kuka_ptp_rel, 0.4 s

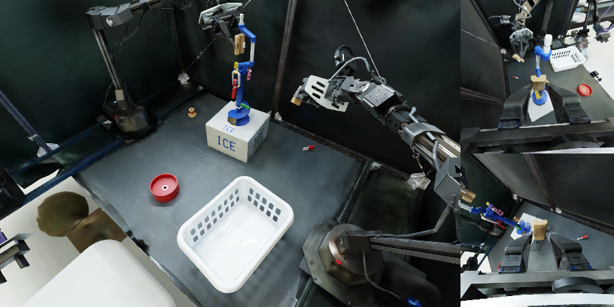R joints -52 -26 35 44 30 -15, 252 -162 276, 40 76 -51, 58 -64 -50, 29. L joints 51 2 -15 -52 77 65, 227 67 390, -23 -82 -52, -96 28 -1, 29. Camera -345 -354 654, 54 42 -73, 62 -79 0

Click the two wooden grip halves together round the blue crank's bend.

R: PTP_REL {A1 3.35, A2 -2.07, A3 -2.25, A4 4.16, A5 0.75, A6 -15.72}
R: GRIP(0.0)
L: GRIP(0.3)
